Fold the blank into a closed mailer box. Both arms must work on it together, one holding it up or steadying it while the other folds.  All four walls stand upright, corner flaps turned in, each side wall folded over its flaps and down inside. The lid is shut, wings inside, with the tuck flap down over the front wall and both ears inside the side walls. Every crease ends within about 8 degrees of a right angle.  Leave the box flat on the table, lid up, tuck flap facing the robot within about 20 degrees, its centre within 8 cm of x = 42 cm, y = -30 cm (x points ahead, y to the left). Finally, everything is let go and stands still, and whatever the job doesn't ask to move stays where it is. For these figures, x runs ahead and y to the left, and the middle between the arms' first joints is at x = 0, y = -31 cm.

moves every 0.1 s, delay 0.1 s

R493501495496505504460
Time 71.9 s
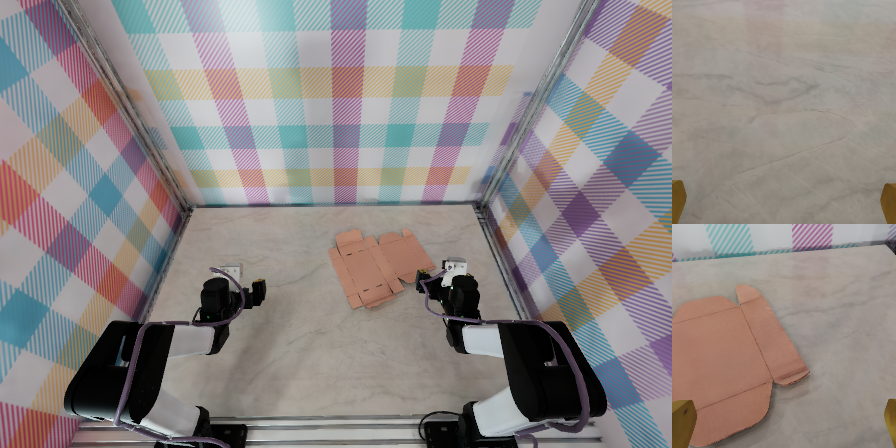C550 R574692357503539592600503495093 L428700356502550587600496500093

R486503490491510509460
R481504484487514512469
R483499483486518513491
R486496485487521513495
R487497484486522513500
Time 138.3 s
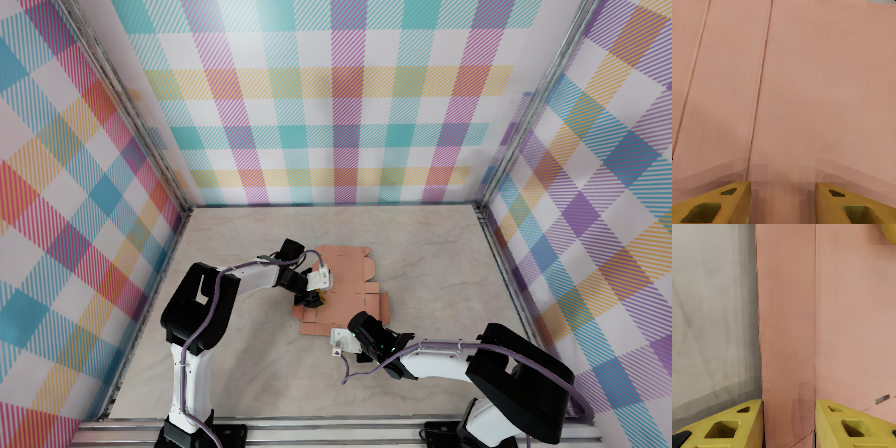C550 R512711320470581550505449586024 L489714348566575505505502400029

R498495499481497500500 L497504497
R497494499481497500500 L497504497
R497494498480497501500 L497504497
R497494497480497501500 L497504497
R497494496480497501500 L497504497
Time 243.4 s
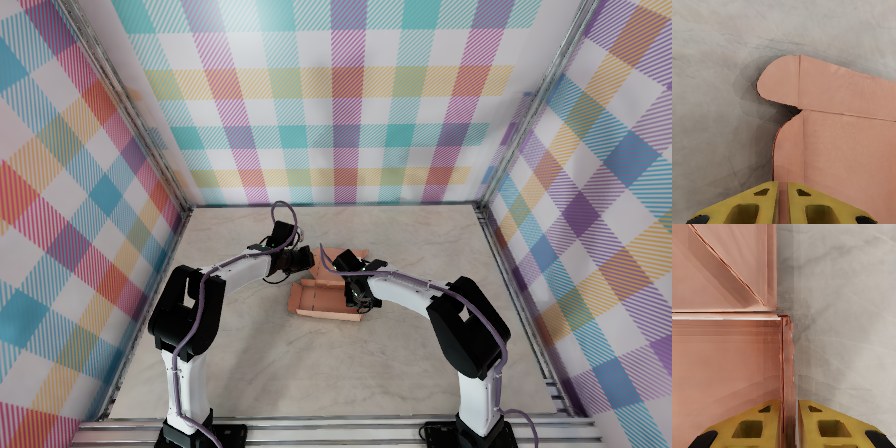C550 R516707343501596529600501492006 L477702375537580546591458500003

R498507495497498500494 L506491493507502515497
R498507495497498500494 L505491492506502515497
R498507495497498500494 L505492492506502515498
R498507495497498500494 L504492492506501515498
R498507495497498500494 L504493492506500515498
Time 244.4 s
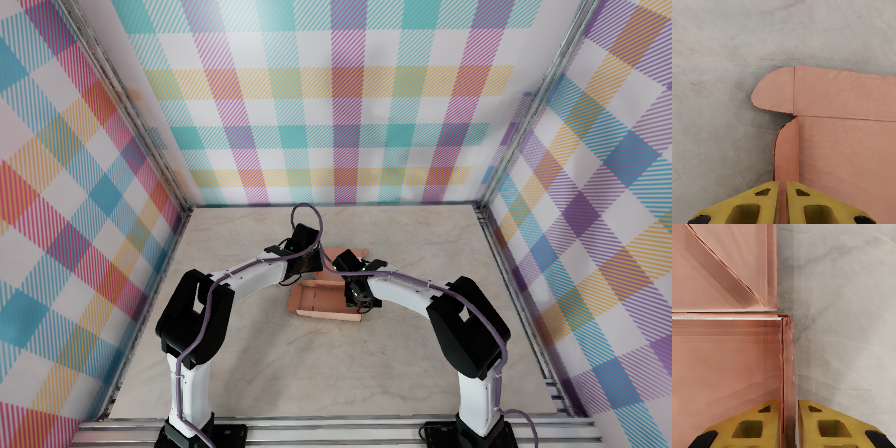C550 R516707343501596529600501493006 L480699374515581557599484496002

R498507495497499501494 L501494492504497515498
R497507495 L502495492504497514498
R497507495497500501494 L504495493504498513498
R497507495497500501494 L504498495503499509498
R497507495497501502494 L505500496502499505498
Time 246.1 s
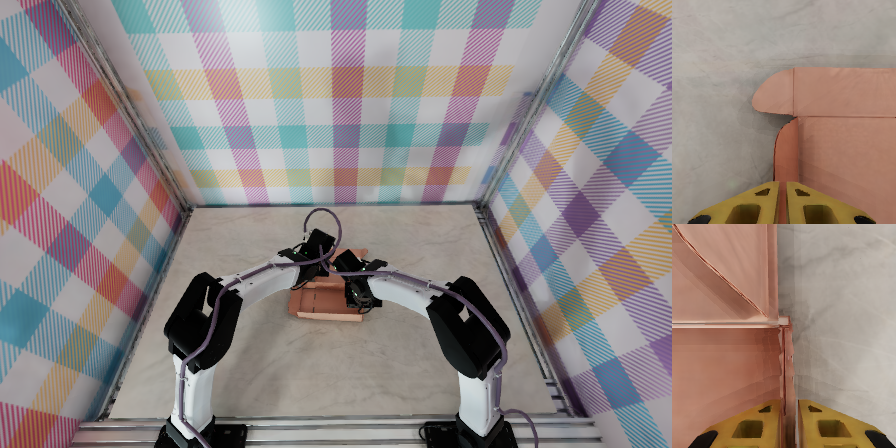C550 R516707343502596528600500495006 L481698372498578562600505497002

R497507495497502502494 L504499500
R497507495497502502494 L504499500
R497506495497502502494 L504499500
R497506495497502502494 L504499500
R497506495497502502494 L503499500
R497506495497502502494 L503499500
R497506495497502502494 L503499500
R497506495497502502494 L503499500
R497506495497502502494 L503499500
R497506495497502502494 L503499500
R497506495497502502494 L503499500
R497506495497502502494 L503499500
R497506495497502502494 L503499500
R497506495497502502494 L503499500501501499538
R497506495497502502494 L503499500501501499538
R497506495497502502494 L501499501501502500525
R497506495497502502494 L495499504
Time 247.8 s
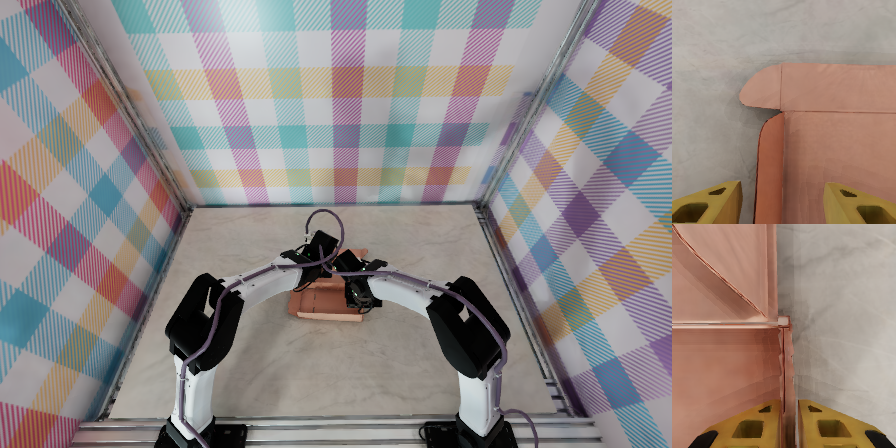C550 R516707343501596528600500495006 L483698370500579562600502498038

R497506495497501502495 L492499506
R497506495497501502494 L492499506
R497506495497501502495 L491502502499502502500
R497506495498501502495 L490505499497502503500
R497506495497501502495 L489506495489503502500
R497506496497501502495 L487507491481503502500
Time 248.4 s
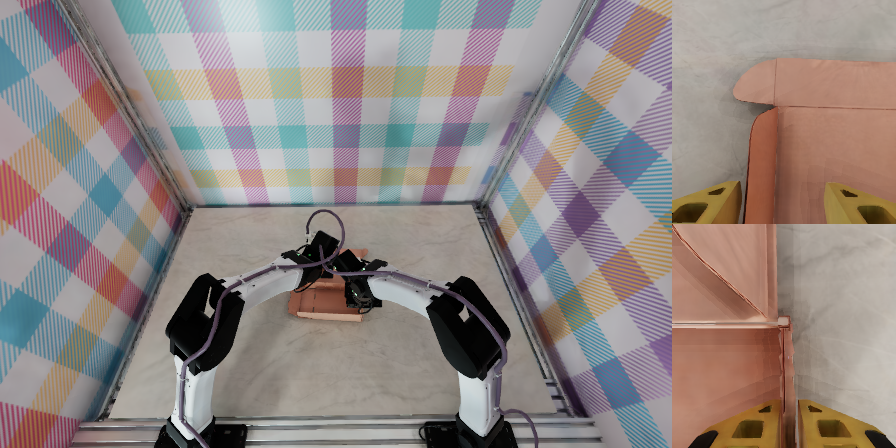C550 R516707343501596528600500495006 L484698370501579561600501498039

R497506495498501502495 L486505491477503501500
R497506495498501502495 L482507490475503501500
R497506495497501502495 L476510488473502502500
R497506496497501501495 L475511486472502502500
R497506495 L477510484472503502500
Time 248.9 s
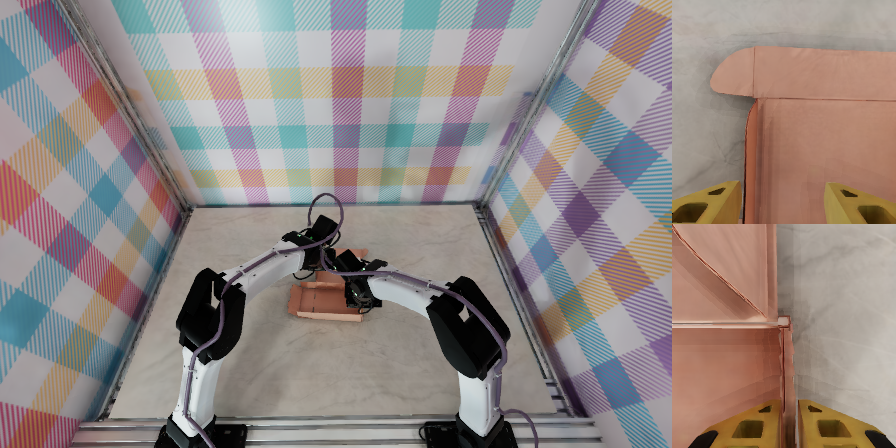C550 R516707343501596528600500495006 L487696370507588547600495496039

R497506496 L477508482471503502500
R497506495 L479506486473503501500
R497506496 L479506490475503500500
R497506495 L479499485482504499500
R497506495 L479491479487504498500
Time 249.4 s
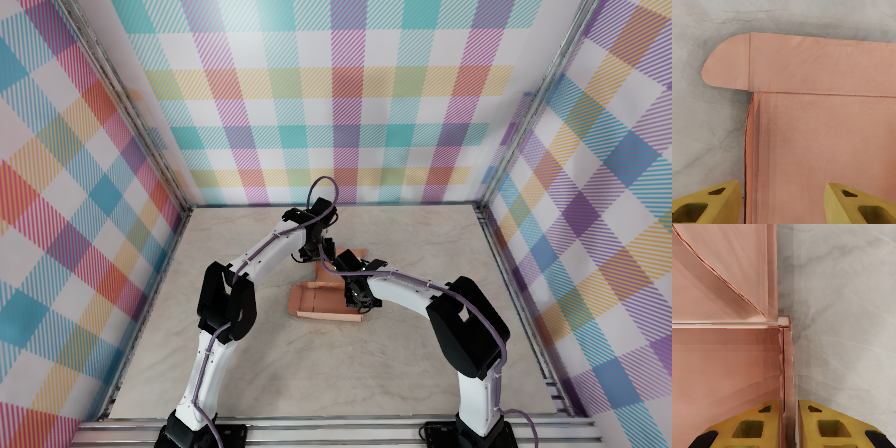C550 R516707343501596528600500494006 L487695373511596524599489498039

R497506496 L478487470490505498500
R497506496 L479480467493505498500
R497506496 L477478472497511498500
R497506496 L479476483502518498500
R497506495 L479482489503524499500
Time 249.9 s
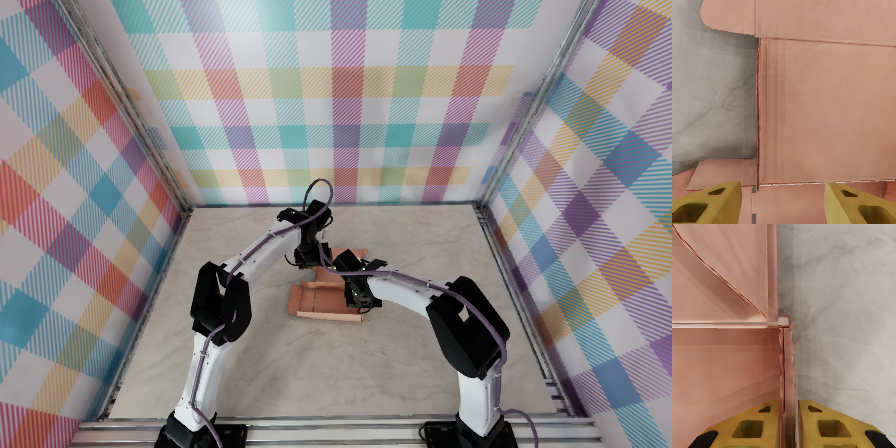C550 R516707343501596528600500494006 L485694364515598514599486496039

R497506495 L478489492504526500500
R497506495 L478492493504528500500
R497506495 L479490493505529500500
R498506496 L481487496507530499500
R497506496 L482486496508530498500
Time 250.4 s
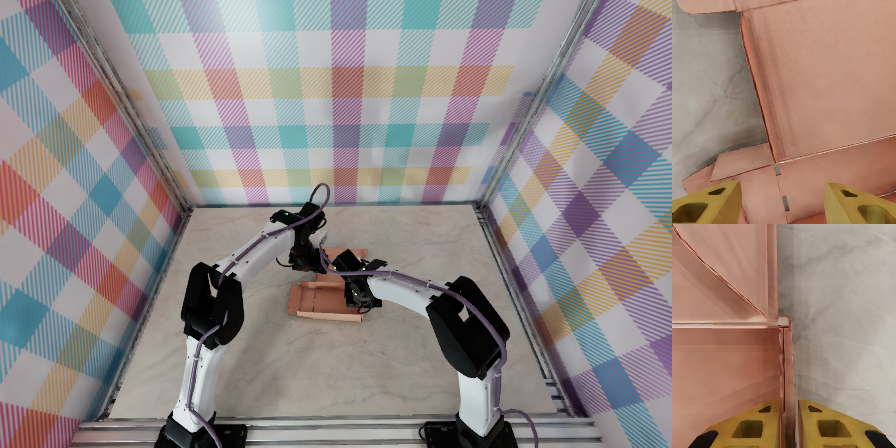C550 R516707343501596528600500494006 L482695361517598511595486471039

R497506495 L482487496508530498500
R497506496 L482488496507529498500
R498506496 L483489497507529498500
R498506496 L483490497507530497500
R497506495 L483491496507530497500
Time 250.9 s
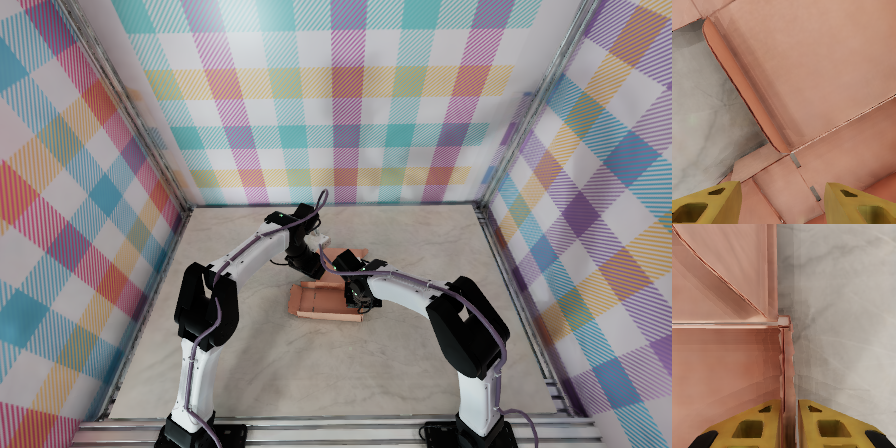C550 R516707343501596528600500494006 L481695359521597510583487446039

R497506496 L483491496507530497500
R497506496 L484491496507530497500
R497506496 L486491496507530497500
R497506496 L486493496507530497500
R497506496 L486494496507530498500
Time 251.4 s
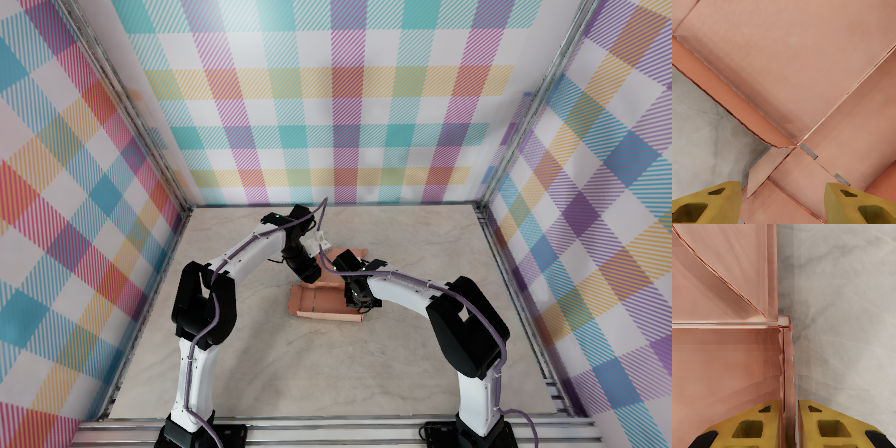C550 R516707343501596528600500494006 L479697358525597507560490421039

R497506496 L485496496506530498500
R498506496 L485498496506530498500
R498506496 L485500495505529498500
R497506496 L485502495504529498500
R497506496 L486504494503530498500
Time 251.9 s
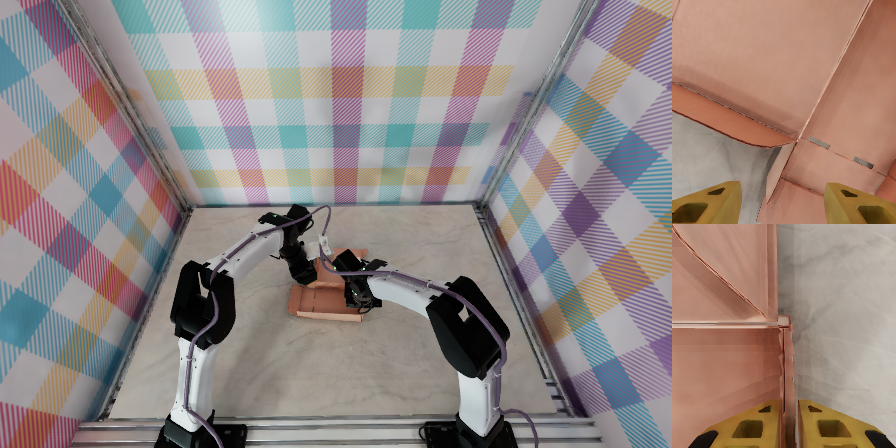C550 R516707343501596528600500494006 L479697358528596506534496406039

R497506496 L485506494502530498500
R497506496 L486508496503530499500
R497506496 L487510499504529499500
R498506496 L489516500503522499500
R498506496 L491519502502516498500
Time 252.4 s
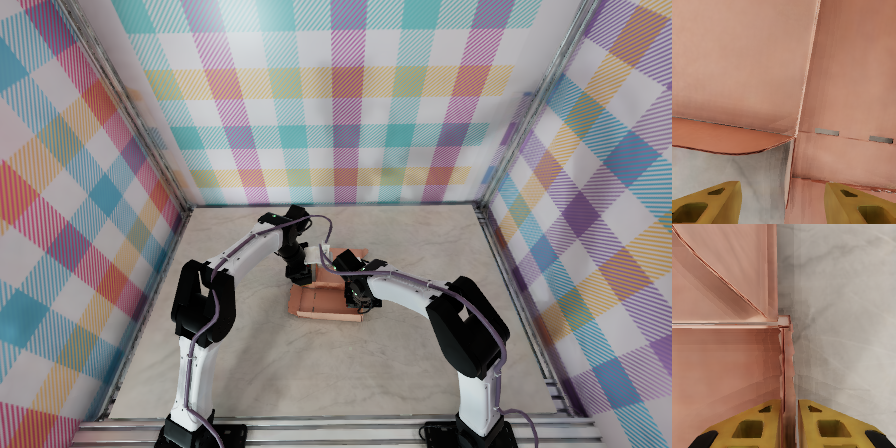C550 R516707343502596528600500494006 L478698358530595504504503400039

R497506496 L491521502501510498500
R497506495 L490523498498507498500
R497506496 L488523493496505499500
R497506496 L488521491495505499500
R497506496 L487520490495505499500
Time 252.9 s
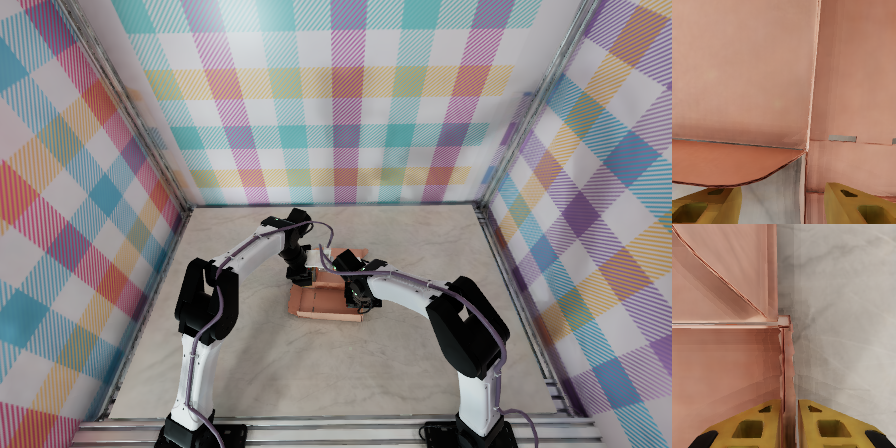C550 R516707343502596528600500494006 L479702360531595505497506400039

R497506496 L488519490495505499500
R497506496 L487519490495504500500
R497506496 L487518490495504500500
R497506496 L488516490495504500500
R497506496 L488513491495504499500
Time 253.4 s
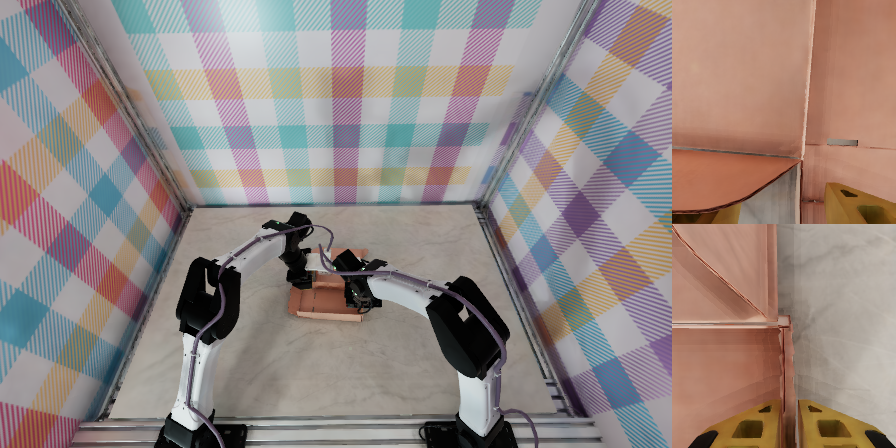C550 R516707343502596528600500494006 L478706359531595504497505400039

R497506496 L488512491495504499500
R497506496 L488511491495504500500
R497506496 L488511491495504500500
R498506496 L487511491495504500500
R498506496 L488510491496504499500
R498506496 L488509491496504499500
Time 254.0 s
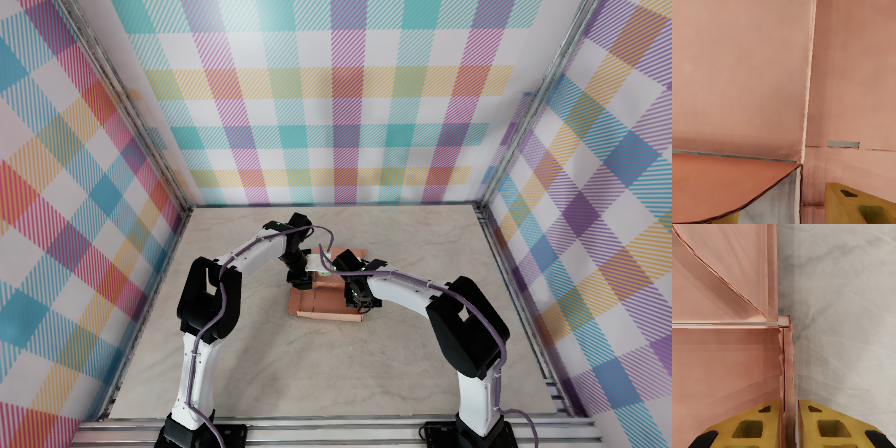C550 R516707343502596528600500494006 L479707359531595503497504400039

R497506496 L488509491496504499500
R497506496 L488508491496504499500
R497506496 L488508491496504499500
R497506496 L488508491495504499500
R497506496 L489506493496504500500
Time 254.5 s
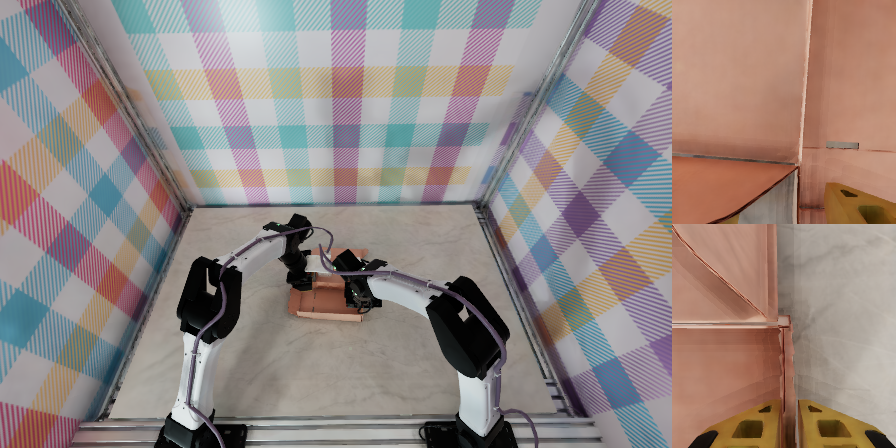C550 R516707343502596528600500494006 L478708358531595502496504400039

R498506496 L492503496498503500500
R498506495 L494503495498503500500
R497506496 L495503495498502500500
R497506496 L495503495497502500500
R497506496 L495502495498502500500
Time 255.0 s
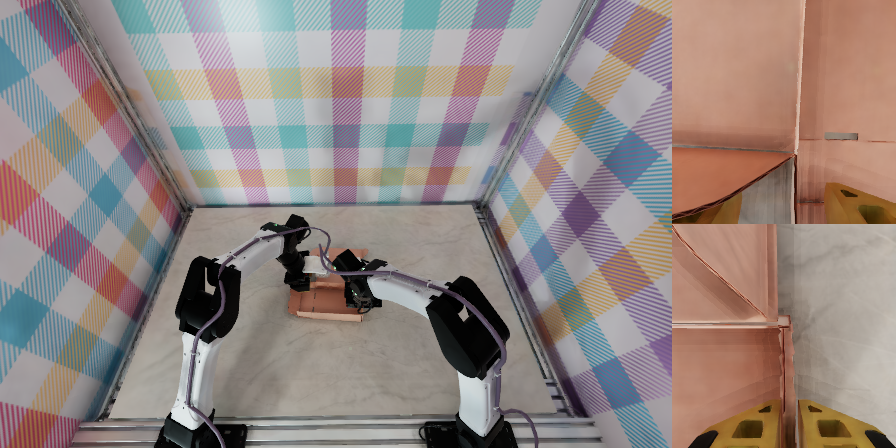C550 R516707343502596528600500494006 L477709358531595502495503400039

R497506496 L495502495
R497506496 L495502495
R497506496 L495502496
R497506496 L495501496
R498506496 L495501496
R497506496 L495501496
R497506496 L495501496
R496502496499499503495 L499499494498503492500
R495499497499498505495 L503495492498503485500
R494495497500498506494 L501493491498503482500
R494491498501497507495 L499487493501503482500
R494492498500497506495 L499482499504503487500
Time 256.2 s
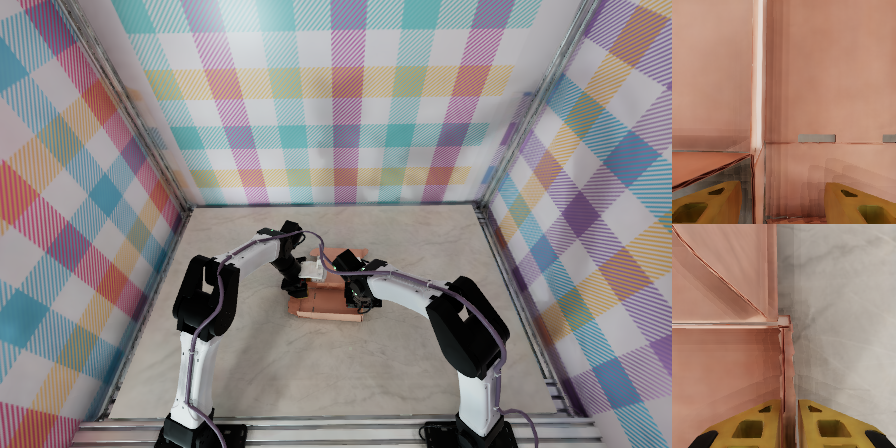C550 R516707343501596528600500494006 L476713354540591494494497400039

R495492498500497506495 L500478503506503492500
R496492499501497505495 L503480507507503495500
R496492499501497505495 L503485506507502496500
R496492499501497505495 L502488505506502497500
R496492499501498505495 L502491504505501497500
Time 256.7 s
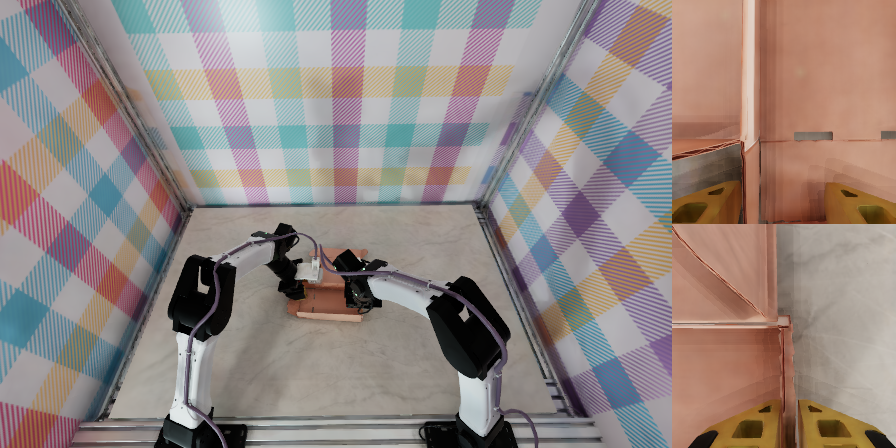C550 R516707343501596528600501495006 L475713353546589494493498400039

R496492499501498505495 L502489504505501497500
R496492499501498505495 L502492502504501498500
R496492499501498505495 L502494501503501498500
R496492499501498505495 L501494500502501498500
R496492499501498505494 L501494499
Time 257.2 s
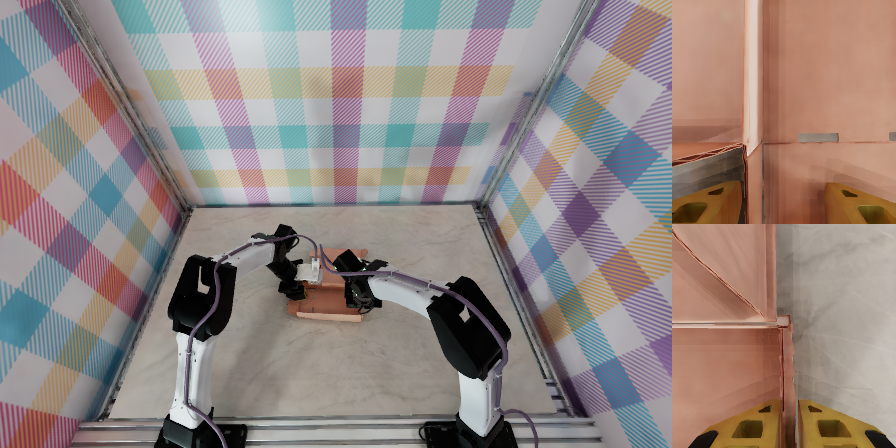C550 R516707343500596528600501495006 L475714354546589496493499400039

R495492499501498504495 L501494498
R495493499501498503494 L501494499
R495493500501498502495 L501494499
R496493500501498502495 L501494499
R495493500501498502495 L501494499
R495493500501498502494 L501494499
R496493500501498502495 L501494499
R495493500501498502495 L501494499
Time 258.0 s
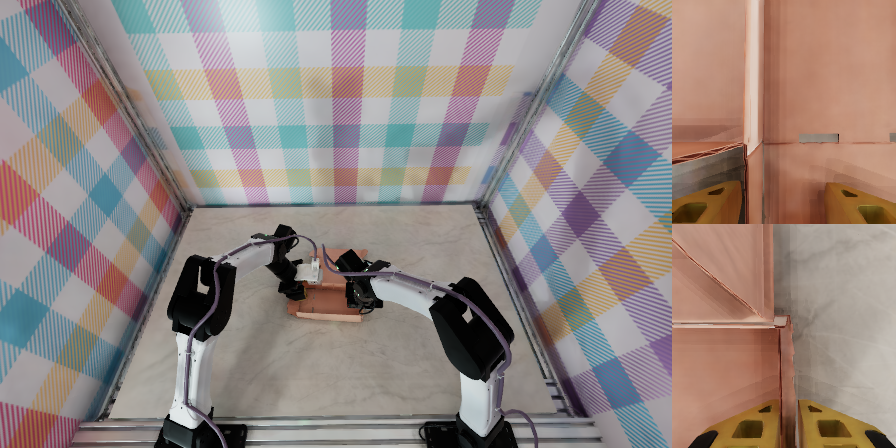C550 R516707343498596528600504495006 L475714354546588496493499400039

R495493500501498502495 L501494499
R496493500 L501495500
R497493501 L500495500
R497493501 L500495501
R497493501 L500495501
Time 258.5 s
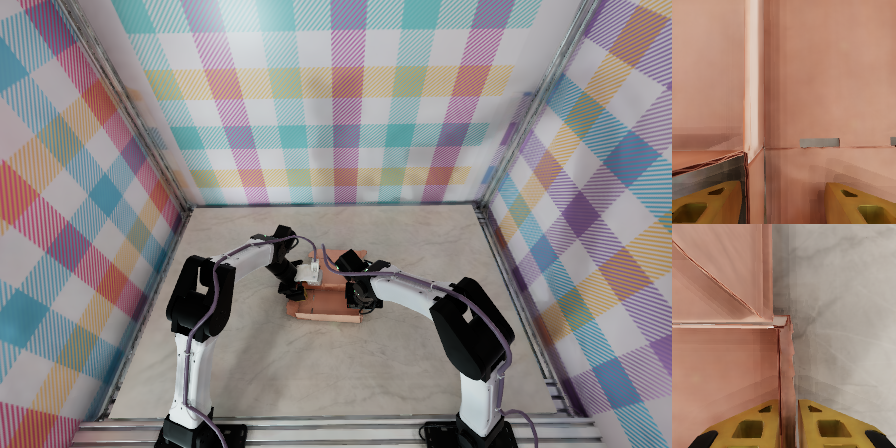C550 R515707342497596527600505495006 L475714353547588496492499400039

R498493501 L500495501
R498493502 L500495501
R498493502 L500495502
R498493502 L500495502
R498493502 L500495502
R498493502 L500495502
R498493502 L500495502
R498493502 L500495502
R498494503 L500495502
R499494503 L499496502
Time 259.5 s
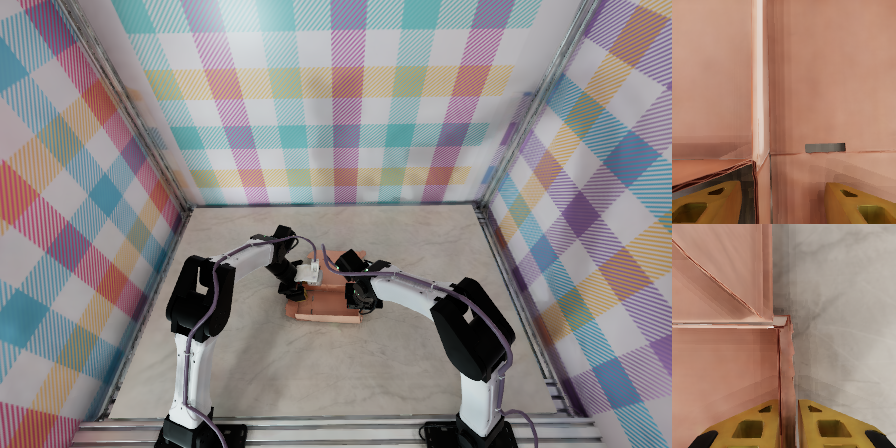C550 R515707342496596526600506496006 L476714353548588496492499400039

R499495504 L499496502
R501496505 L499497502
R501496506503501499494 L499497502
R502496507503501499494 L499498502
R502496507503501499494 L499498502
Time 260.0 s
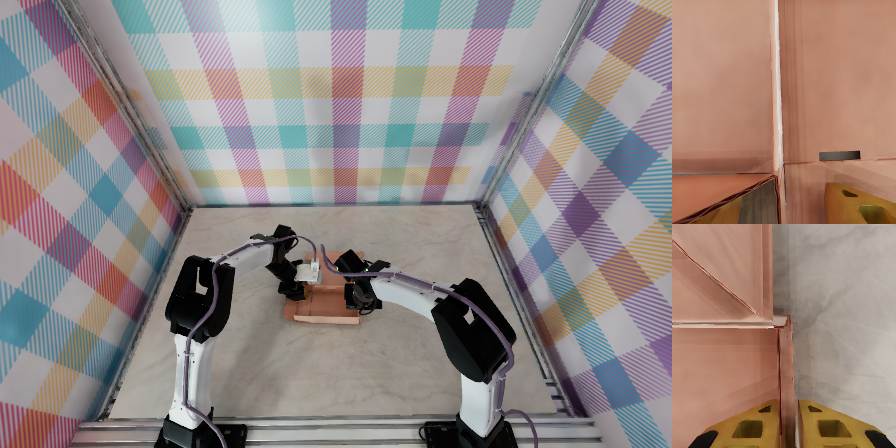C550 R514707341494597525600506498006 L476713353548588496492500400039

R502496507503501499494 L499498502
R502496507503502499494 L499498502
R502496507503502499494 L499498502
R502496507503502499494 L499498502
R503496508504502499494 L499498502
R503496508504502499494 L499498502
R503496509504502499494 L499498502
R503496509504502499494 L499498502
R503496509504502499494 L499498502
R504496509504502498494 L499498502
R504496509504502498494 L499498502
R503494508504502500494 L499499501
R502490508504502502494 L498499500
R503491508504502502494 L497500498
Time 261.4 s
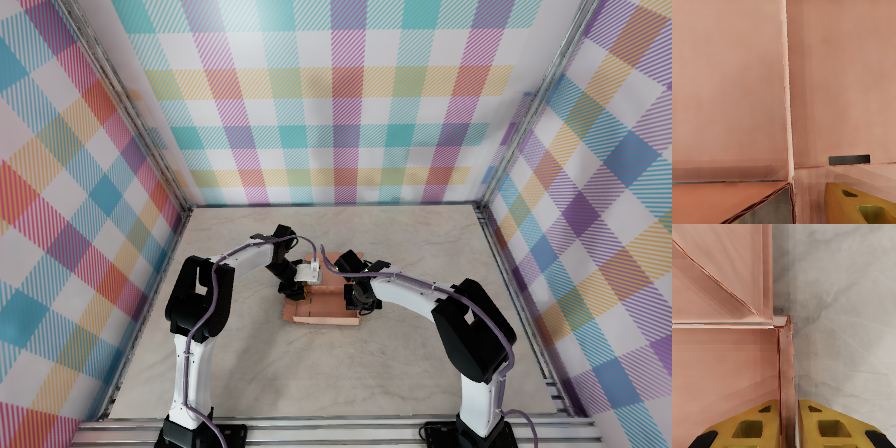C550 R514706340494597525600507499006 L476713353548588496492500400039

R504493508503503501494 L496502496
R505496508503503500494 L496505495
R505498508503503499494 L497506496
R505498509503503499494 L497506497
R505498509503503499494 L497506498
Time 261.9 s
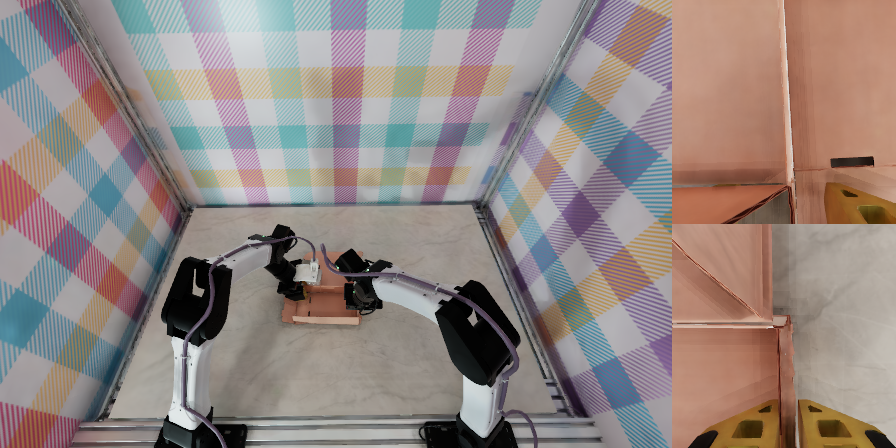C550 R514705340492597525600508499006 L475712353549587498492502400039

R505498509503503500494 L497506497
R505498509503503500494 L497506496
R505498509503503499494 L495502495498500502500
R505498509503503499494 L494499493497500502500
R505498509503503500494 L493495494
R505498509503503500494 L492492494498500502500
R505497510503503499494 L492493492499500501500
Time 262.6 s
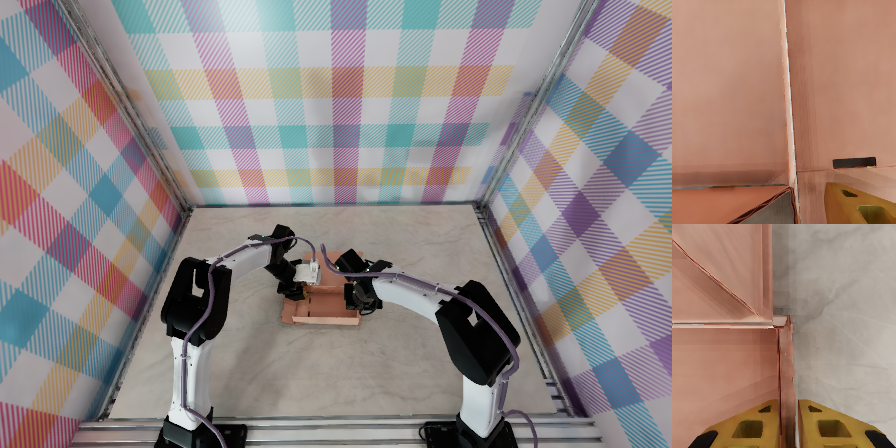C550 R513705340492597525600509499006 L475711352549587498491503400039

R506498510503504499494 L492495489
R506499510503504498494 L493498487498499502500
R506499510504504498495 L494500488498499502500
R506499511504504498494 L495501492
R506499511504504498495 L496501492
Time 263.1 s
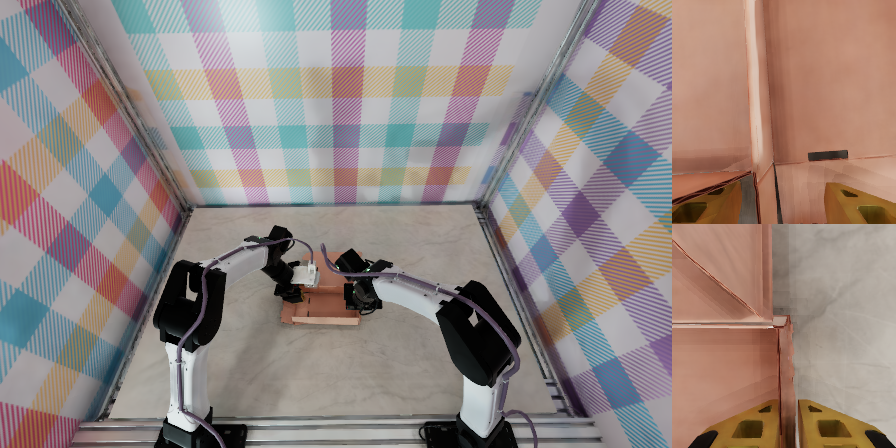C550 R513705340491597524600509500006 L474709350549587498490503401039

R506499510503504498495 L497501492498499501500
R506499510503504498494 L497500492
R506499510503504499494 L498500496
R506499511504504499494 L498500497
R506499511504504498494 L499500498
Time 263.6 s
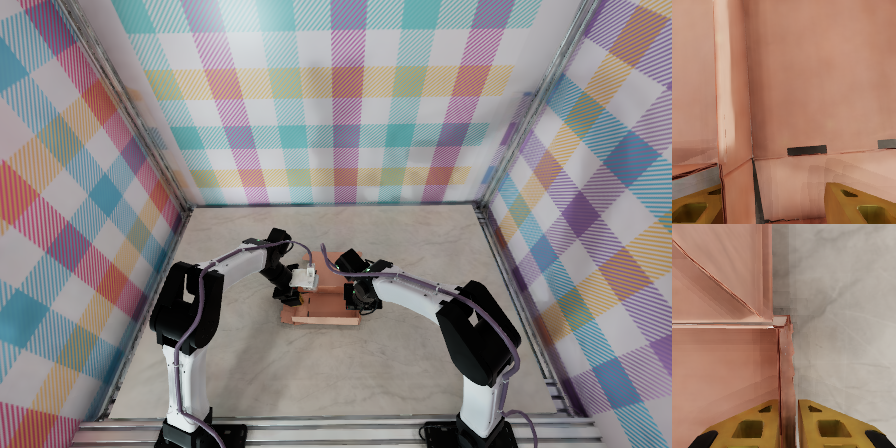C550 R513705340491597524600509500006 L473709347548587497490502400039

R507499510504504498494 L499501498
R507499510503504498494 L499500498
R506499510503504498494 L499500498
R507499510503504498494 L499500498
R506499511504504498494 L499500498
R506499511504504498494 L499500498
R506499511504504498495 L499500498
R506499510503504498494 L499501499
R506499510503504498494
R506499510503504499494
R506499511504504499494
R506499511504504498494
R507499510504504498494
R507499510504504498494
R506499510503504498494
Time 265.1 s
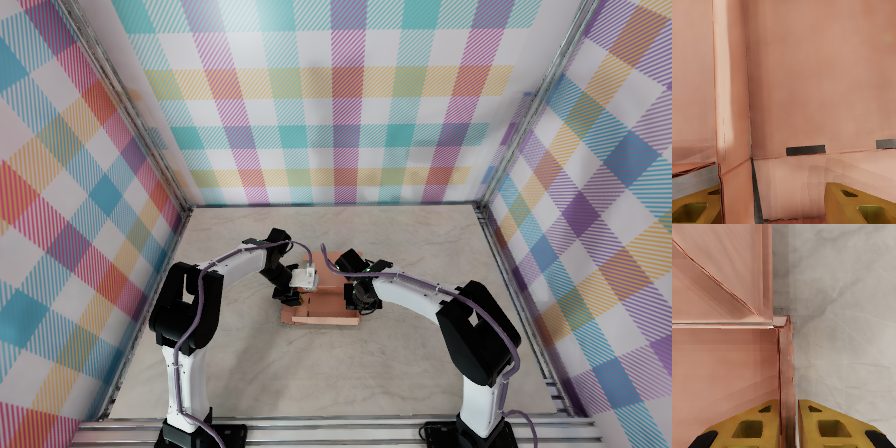C550 R513705340491597524600509500006 L473709347548587497491501400039

R506499510503504498494
R506499510503504498494
R506499511504504499494
R506499511504504499494
R505499510503504499494
R505499509503503499494
R505499509503503499494
R505499509503503499494 L495496497500498501500
R505499509503503499494 L491492494501497501500
R505499509503503499494 L492491488501496501500
R504499508503503499494 L494490486503495500500
R504499508503503499494 L500492488503495500500
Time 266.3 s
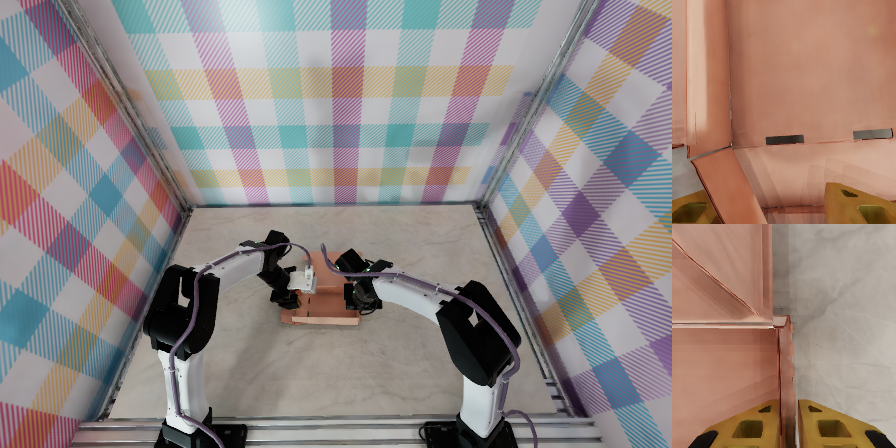C550 R513704340491597524600509500006 L471708343547588497493500400039

R503499507503503499494 L505495491503495500500
R502499506503502499494 L508496496503496500500
R502499506503502499495 L512497498503497500500
R502499506502502499494 L513496500503498499500
R501499506502502500494 L513495502504498499500
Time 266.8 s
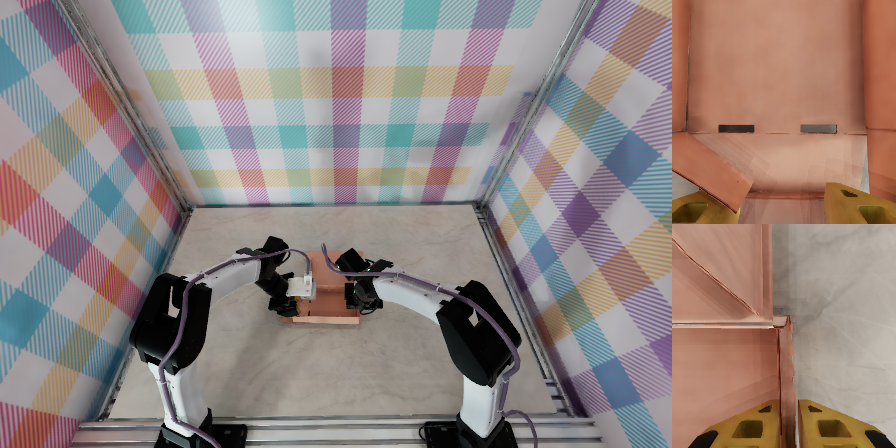C550 R514704340492596525600509499006 L472707338545589498499498400039

R501499506502502500495 L512495502503498499500
R501499506502502500494 L512495502503498499500
R501499506502502500494 L509495502503498499500
R501499506502502500494 L507495503503499499500
R501499505502502500495 L505495504504500499500
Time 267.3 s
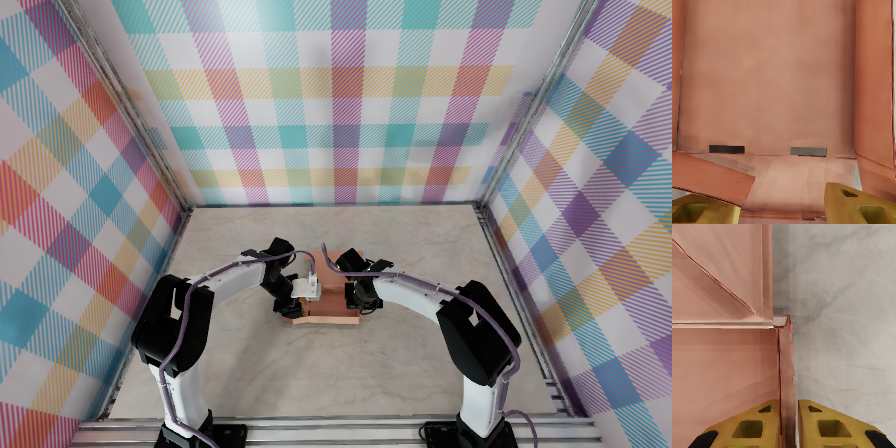C550 R514704340492596525600509499006 L474707337545590498501497400039

R501499504 L505496504504500498500
R500500503 L505496504504501498500
R500500502 L505496504504501498500
L505497504504501498500
L505497504504501498500
L505496504504501498500
L505496504504501498500
L505496504504501498500
L505496504504501498500
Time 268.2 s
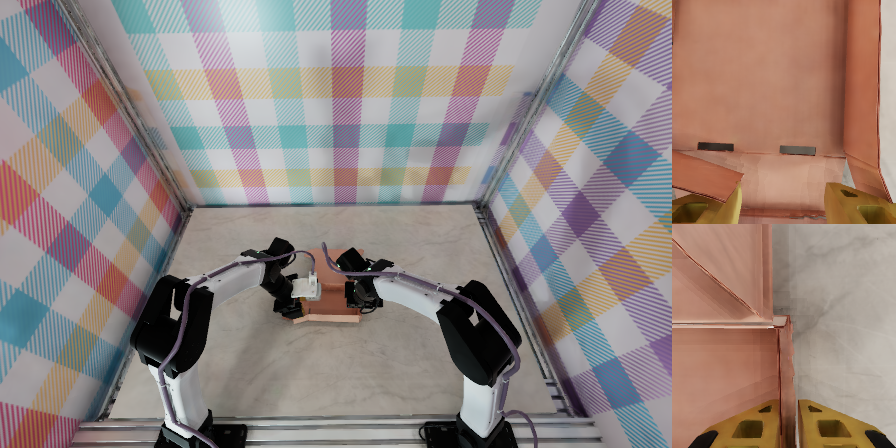C550 R514704341492596527600509498006 L474706337544590499502497400039

L505496504504501498500
L505496504504501498500
L505497504503501499500
L504498503
L502499502
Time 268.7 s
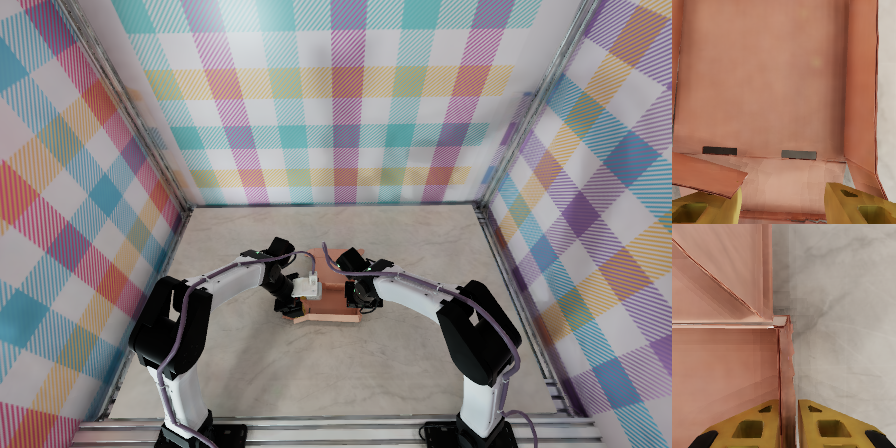C550 R514704342492596527600509498006 L475706337545589501502500400039

L501499502
L501500502
L501499502
L501499502
L501499502
L501500502
L501500502
L501499502
L501499502
hold
L502500505
L504501508
L506501510
L508502513
L505504509499500500500
L502509503496499501500
